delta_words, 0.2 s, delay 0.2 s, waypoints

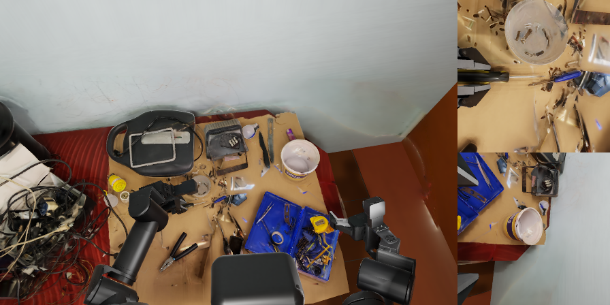R 360 1038 328, -25 58 77, 95 1 30, 107. L -183 1268 402, 33 94 7, 22 0 -98, 22. Camera 1292, 0 89 45, 100 0 0

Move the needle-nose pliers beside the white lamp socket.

L right 1 down 1 away 2 tipaway 0 open 16
